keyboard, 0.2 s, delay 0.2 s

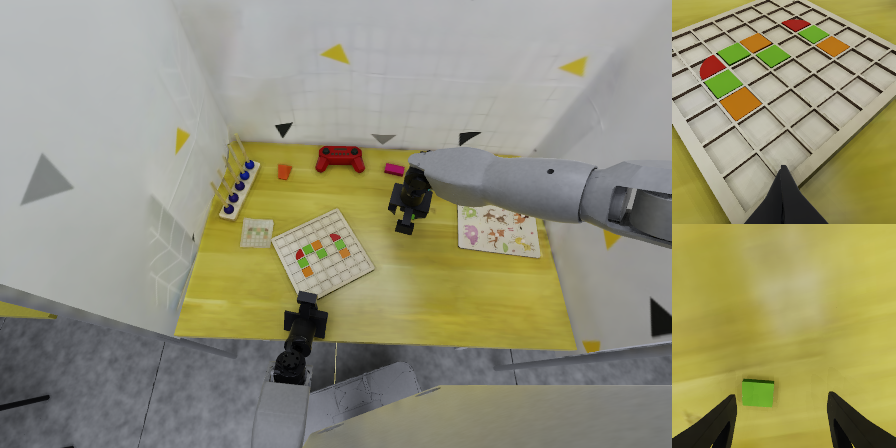R 192 839 441, 1 100 0, -96 1 29, 56. L -65 864 203, 18 51 84, 98 1 -21, 0. Base. Head -17 64. Camera 886, -1 90 44, 100 1 0

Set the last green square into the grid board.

R> d7 f3 w6 e1 z2 L> a1 w1
